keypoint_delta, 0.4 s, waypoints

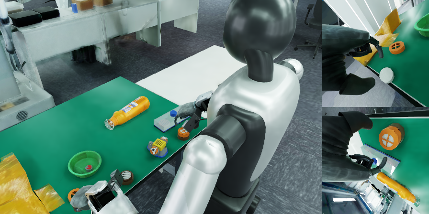R 123 808 965, -2 100 4, -94 -3 33, 82, tips 36 85 126, 40 165 138, 23 110 67, 1 114 69, -21 114 67. L -241 823 543, 0 100 0, 97 0 -25, 57, tips 72 -100 127, 72 -142 140, 47 -101 73, 25 -111 71, 5 -114 70. Camera 886, 0 58 81, 100 0 0

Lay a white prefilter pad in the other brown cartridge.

R500499501504501497495500501i500499500 L501542500505499499496499501i500501500
